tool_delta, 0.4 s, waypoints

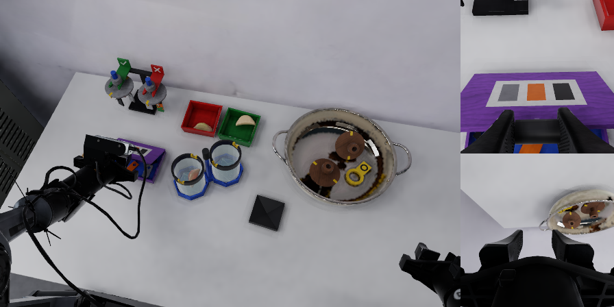R 353 586 120, 25 73 64, -94 1 35, 42. L -261 706 376, 20 64 74, 96 1 -26, 26. Camera 796, 0 88 48, 100 0 0

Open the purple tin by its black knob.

R500500500500500500501 L581499546500529500496
